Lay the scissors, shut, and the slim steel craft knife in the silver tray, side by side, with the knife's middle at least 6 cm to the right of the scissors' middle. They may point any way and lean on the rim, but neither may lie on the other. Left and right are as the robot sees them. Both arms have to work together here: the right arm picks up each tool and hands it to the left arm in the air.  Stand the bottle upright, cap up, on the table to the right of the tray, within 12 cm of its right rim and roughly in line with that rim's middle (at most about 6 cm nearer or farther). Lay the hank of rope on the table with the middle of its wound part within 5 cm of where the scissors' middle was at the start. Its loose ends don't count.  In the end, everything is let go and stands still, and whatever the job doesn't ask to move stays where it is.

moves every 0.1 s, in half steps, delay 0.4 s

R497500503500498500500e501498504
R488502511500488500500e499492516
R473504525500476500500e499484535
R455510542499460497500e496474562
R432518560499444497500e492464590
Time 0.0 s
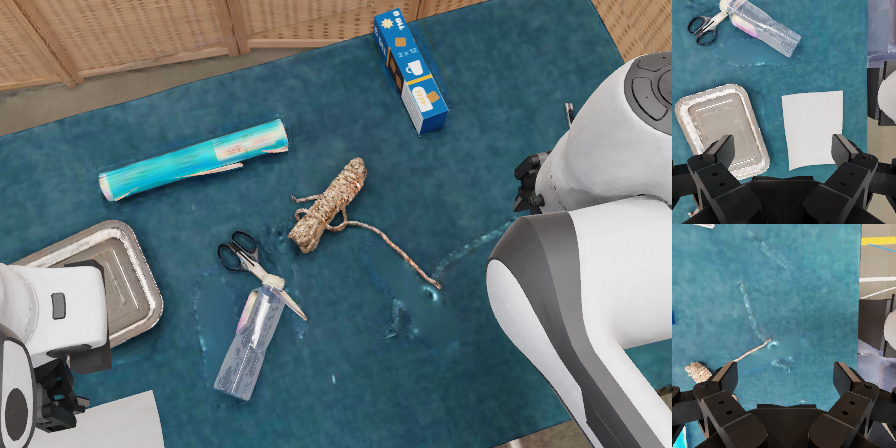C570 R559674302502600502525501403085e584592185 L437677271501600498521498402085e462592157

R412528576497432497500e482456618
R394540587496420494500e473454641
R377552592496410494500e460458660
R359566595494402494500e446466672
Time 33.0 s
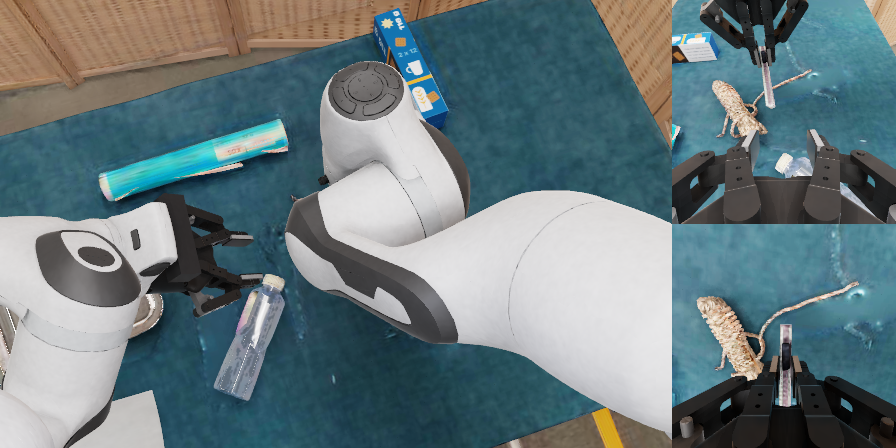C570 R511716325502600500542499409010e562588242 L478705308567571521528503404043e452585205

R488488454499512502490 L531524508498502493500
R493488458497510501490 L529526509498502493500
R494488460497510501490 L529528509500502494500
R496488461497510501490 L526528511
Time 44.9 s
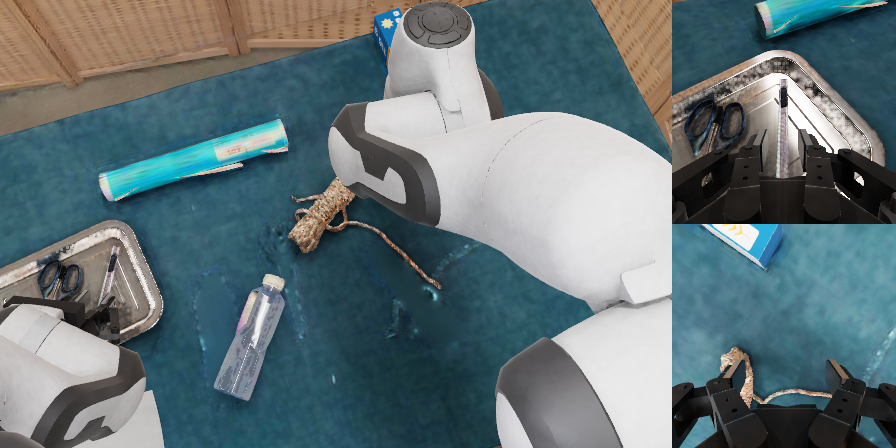C570 R529726351500600500581500442071e555596258 L415740303506576565599501490030e446593228

L551470493470502507506
L557484493465502510505
L565494494463502511506
L577498496456504513506
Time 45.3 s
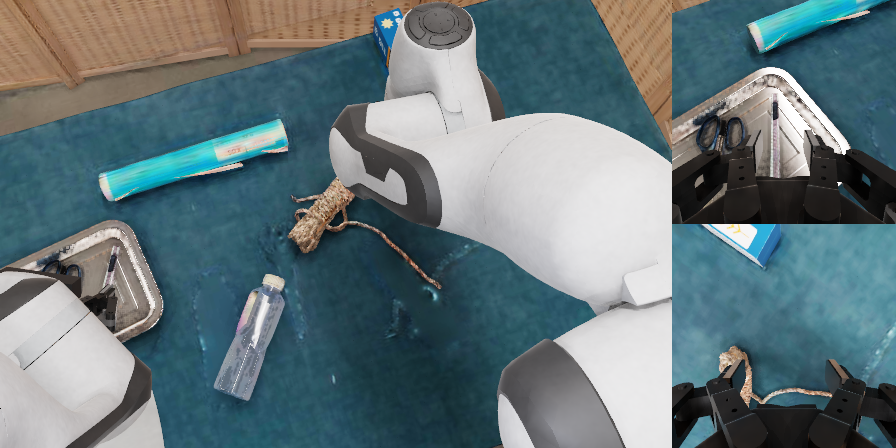C570 R530726351500600499581500442071e555595258 L420728303506583555599501487038e449588218

L595496500453504514511e500492466
L612496499448504517505e501492471
L632498497444504517509e506496481
L644502490437504519505e510498495
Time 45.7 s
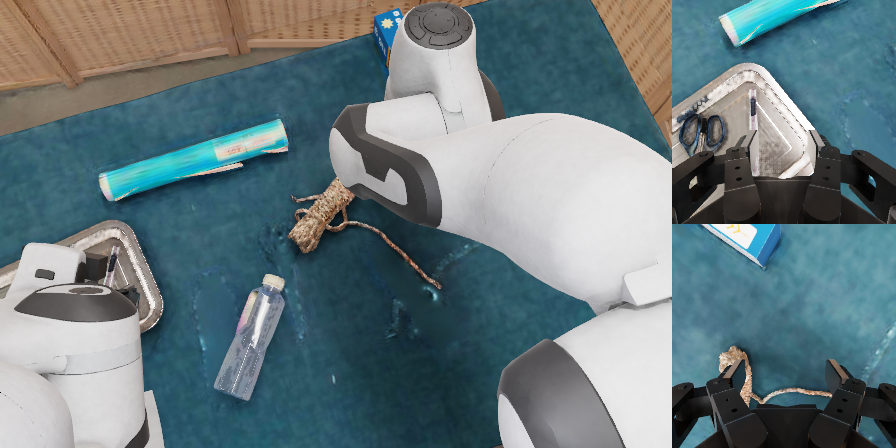C570 R530726350500600499581499442071e555595258 L427726303506591542599501483047e452587214

L642504484432504522511
L631502484431504526506
L616500494434504529511
L597496511444502528506
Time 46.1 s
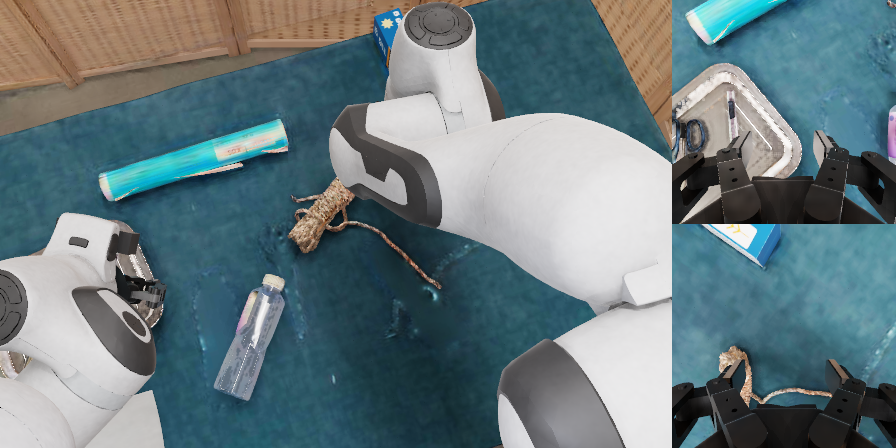C570 R530726350500600499581499442071e555595258 L439725305507596527598499478060e453586212

L587504524453502520509
L571516528456502517506
L549522529467502512506
L541524530471502512506
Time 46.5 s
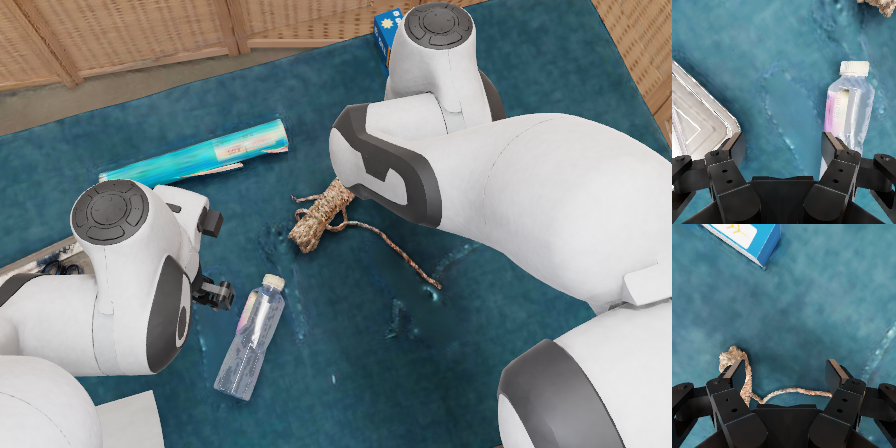C570 R530726350500600499581499442071e555595258 L459723300498600494596500474072e455586213

L535522528475502511505
L534518526477502511500
L532514525482502511500
L528512524484502510500
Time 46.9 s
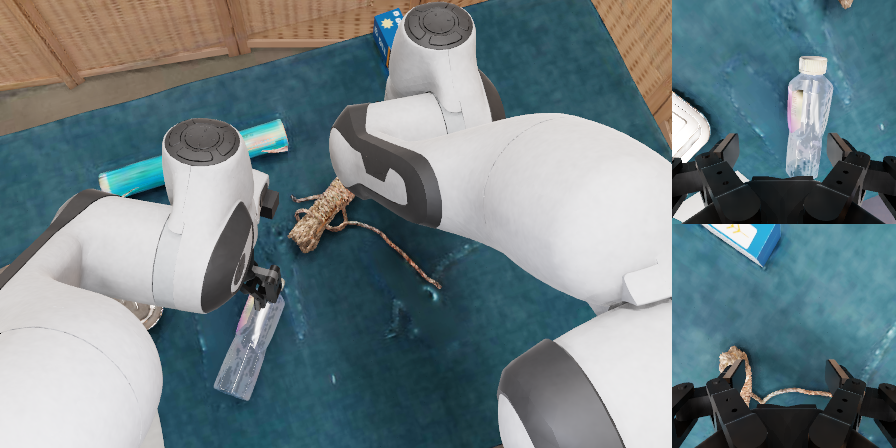C570 R530726350500600499581499442071e555595258 L469723300494597478596500472078e458589220

L518512523489500509500
L514512521491500508500
L515512520491500508500
L517512518491500510500
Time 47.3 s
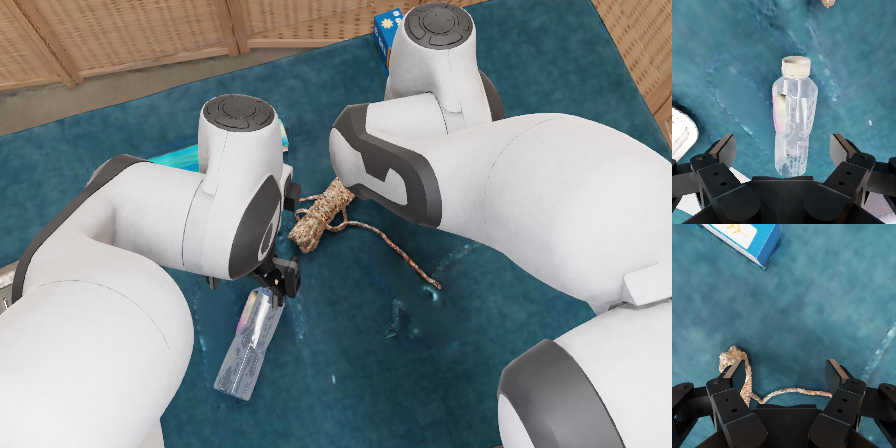C570 R530726350500600499581499442071e555595258 L474724300491594468595499470082e460591227

L519510519489500509500
L517512520491500508500
L510512520494500506500
L506514519496498507500
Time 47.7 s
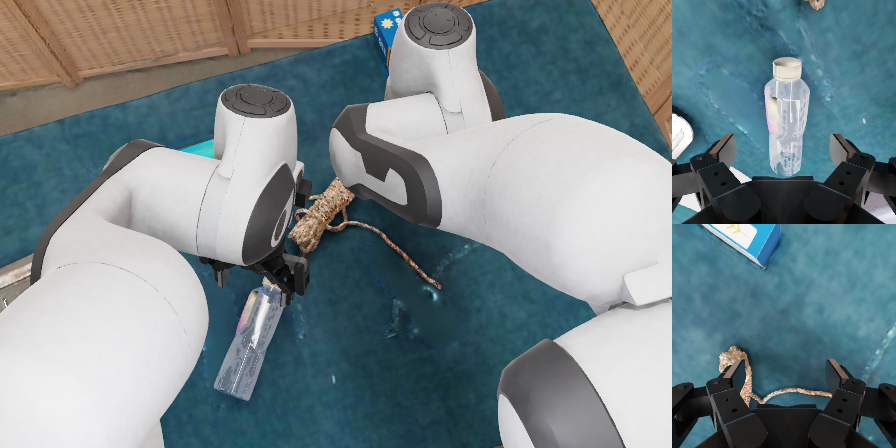C570 R530726350500600499581499442071e555595258 L476723301490592463595498469082e461593230

L503512518498498508500
L501512517498498506500
L501510515498498506500
L501510515498498506500
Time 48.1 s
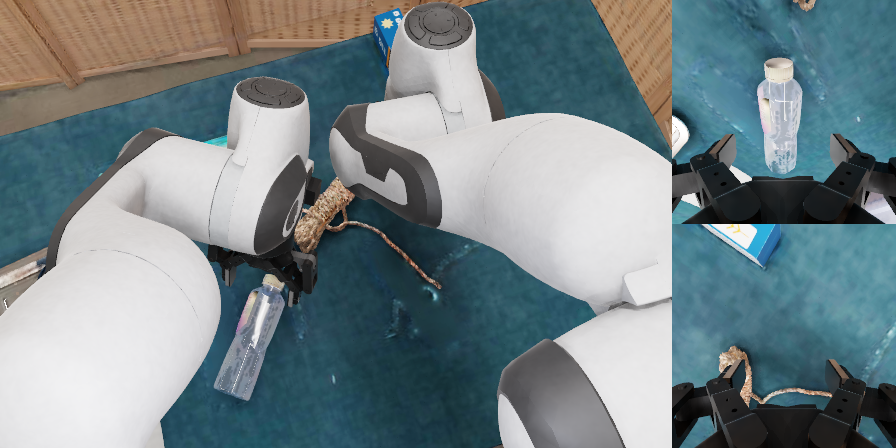C570 R530726350500600499581499442071e555595258 L478723301489591461595498469082e462594232

L501510515498500506500
L500508513
L498506508
L497502503
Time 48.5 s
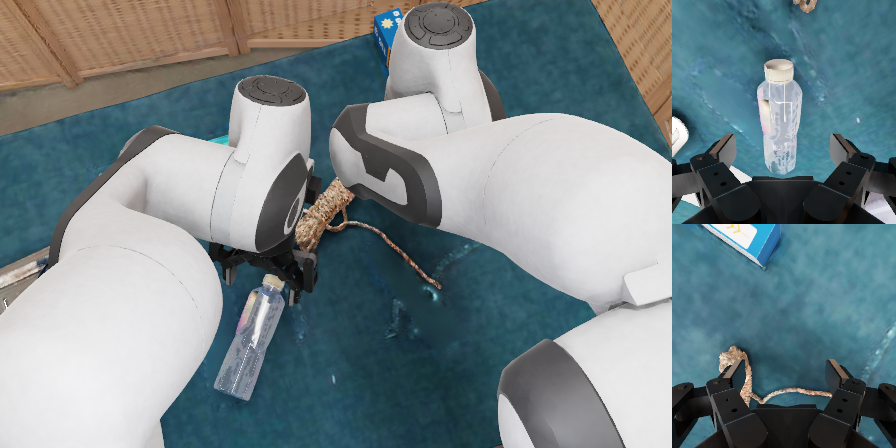C570 R530726350500600499581499442071e555595258 L479724301489591460595499469082e462595233

L496498499
L497496497
L499496497
L501496496
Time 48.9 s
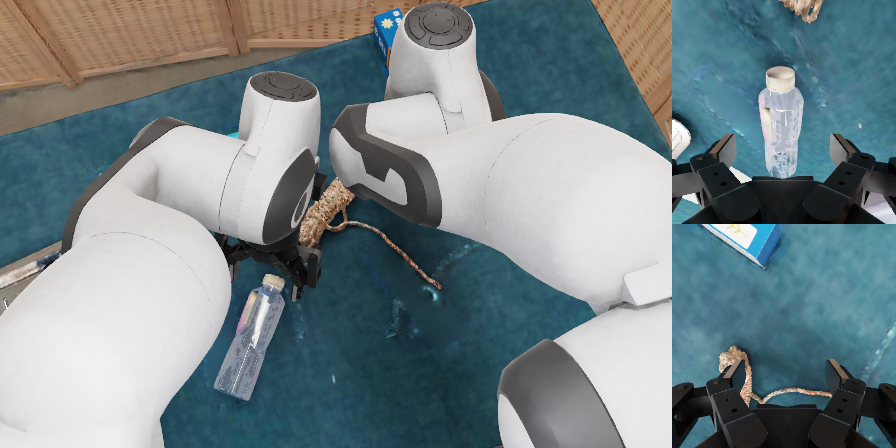C570 R530726350500600499581499442071e555595258 L479725303486590460595500469082e463596235

L501496496
L501496496
L499496497
L499496497
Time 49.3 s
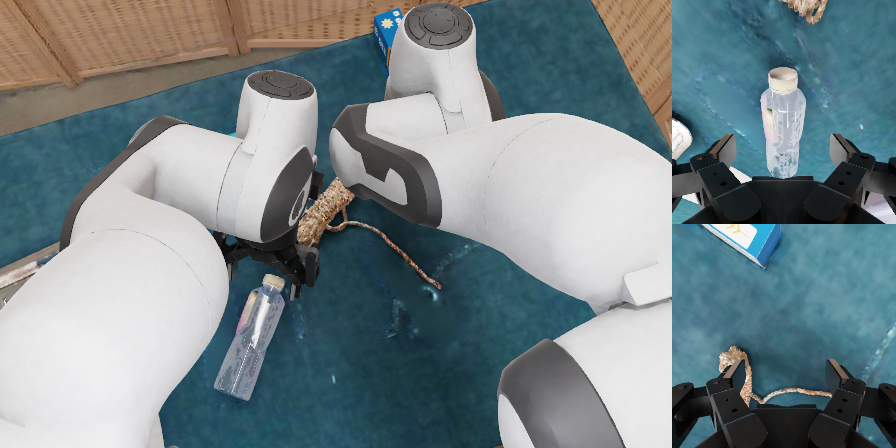C570 R530726350500600499581499442071e555595258 L479725303487590459595500469082e463597236

L499496497
L496514488
L492534480
L488554471
L487568470
L489568477
L491566482
L493560489
L494554494
L494548498
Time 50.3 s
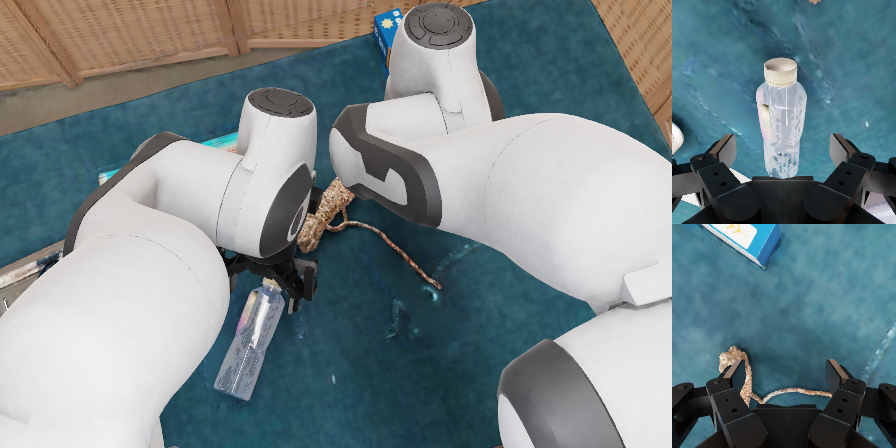C570 R530726350500600499581499442071e555595258 L478730299486590458595500469082e463597236

L493540502
L493536502
L493536502
L495536503
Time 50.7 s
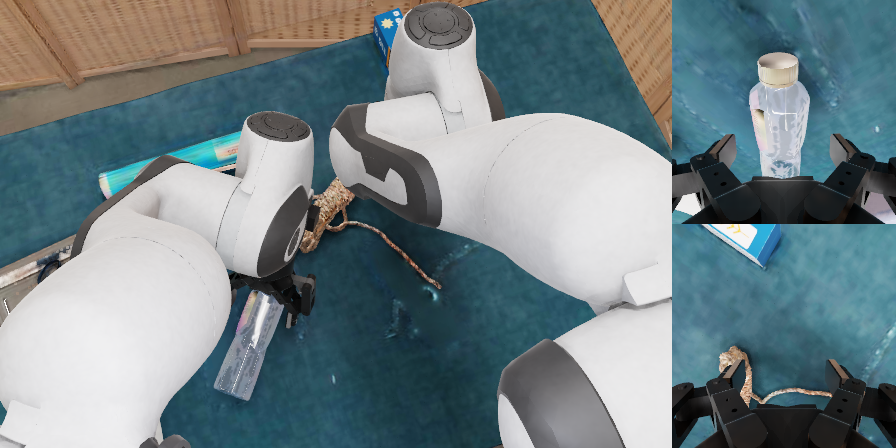C570 R530726351500600499581500442071e555595258 L477736296486590458595500468082e463598237

L495536503506500500490
L495536503504500499490
L494532504504500499493
L496528507
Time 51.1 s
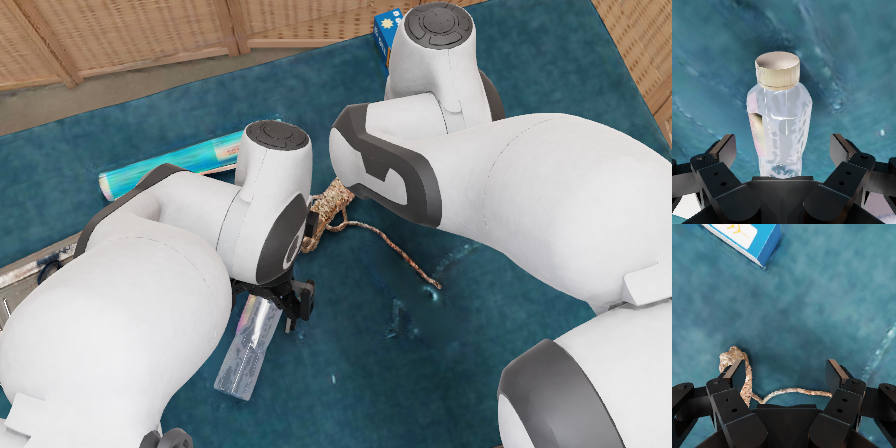C570 R530726351500600499581500442071e555595258 L476738295486590458595500468082e463598238

L498524508
L497522510
L497522510
L497522510
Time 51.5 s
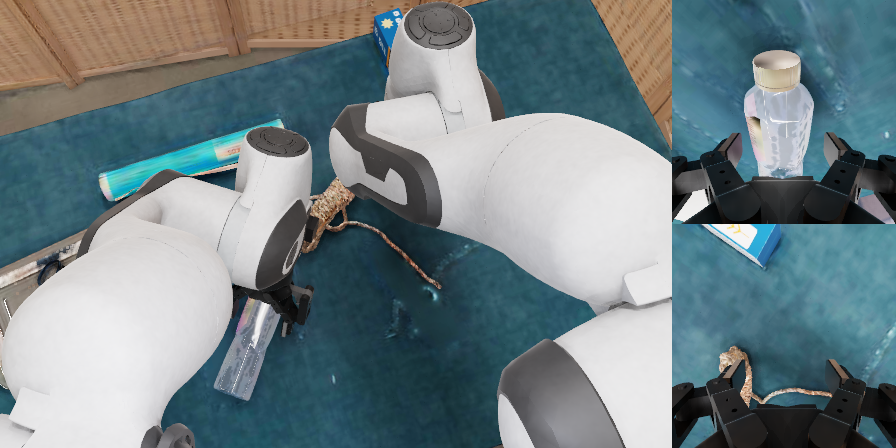C570 R530726351500600499581500442071e555595258 L476740294486590458595500468072e463599239

L496518505
L497514503
L499508502
hold
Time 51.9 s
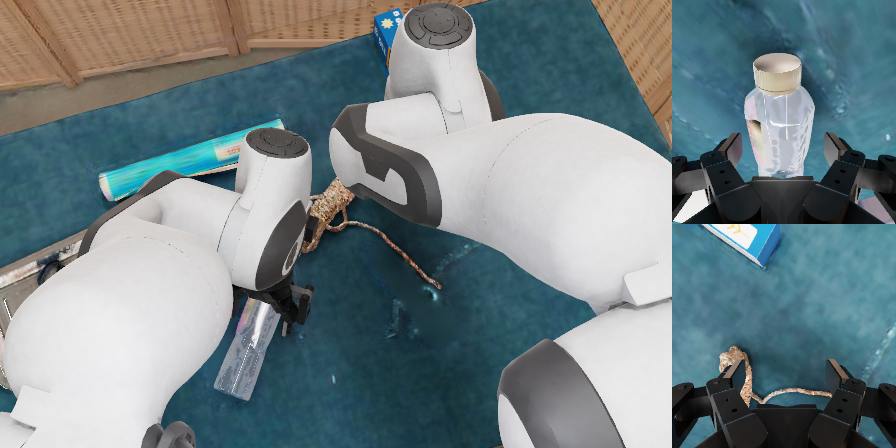C570 R530726351500600499581500442071e555595258 L476741294486590459595500468072e463599239

hold
L502496501
L502496501
L500496500
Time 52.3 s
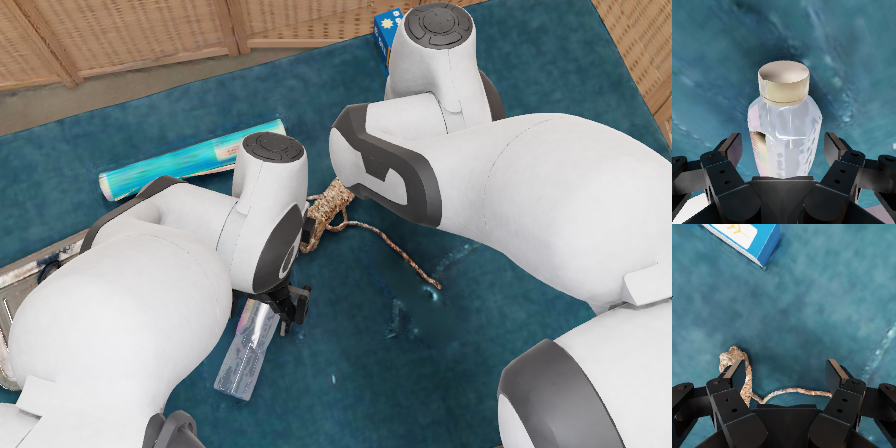C570 R530726351500600499581500442071e555595258 L475744295487590460595500468072e463600240

L500496500
L500496500
L500496500
L500496500
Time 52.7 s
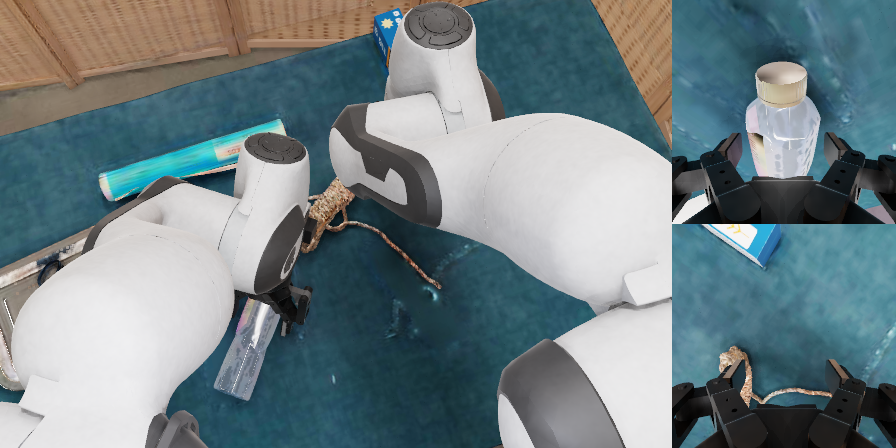C570 R530726351500600499581500442071e555595258 L476744295486590460595500468072e463600240

L500496500
L500496500500500500460
L500496500500500500460
L500496500500500500460
L500498500500500500460
L500498500500500500460
L501500498500500500460
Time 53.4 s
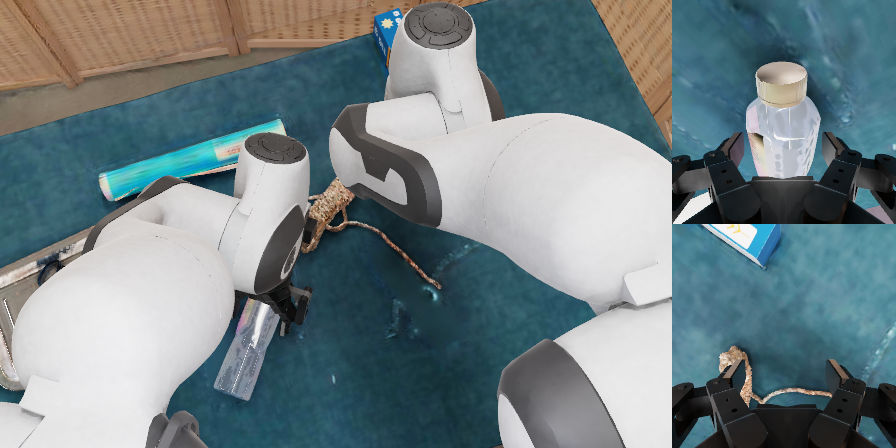C570 R530726351500600499581499442071e555595258 L476744295486591460595500468064e463600240

L501480498505502497460
L501458498511504493460
L492434504524508485490
L485418508533512475490
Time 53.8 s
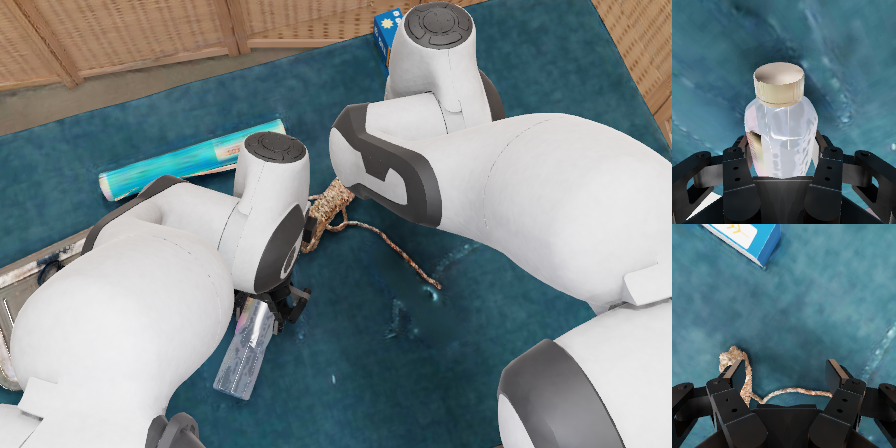C570 R530726351500600499581499442071e555595258 L476743295486591460595500468047e463599240

L476424509540514469490
L468438508543514466490
L461456508543516464490
L459468510543516466490
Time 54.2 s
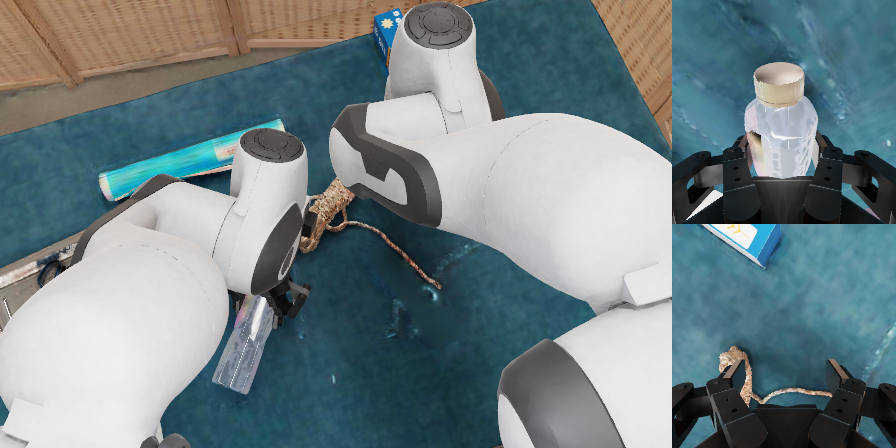C570 R530726351500600499581499442071e555595258 L476739297488593466594500466047e462597235

L458476512545516466490
L459476516544516468490
L458476518545516471490
L457474522545518471490
